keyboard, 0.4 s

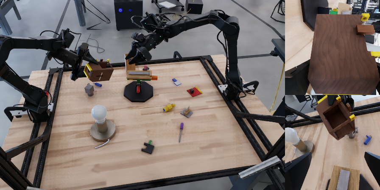R -64 524 796, -78 49 -38, -26 29 92, 79. L -225 543 746, 90 40 -18, 42 -91 4, 72. Camera 726, 0 69 73, 100 0 0

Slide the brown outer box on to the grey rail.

R> a15 f3 w1 i7 q5 j6 L> x41
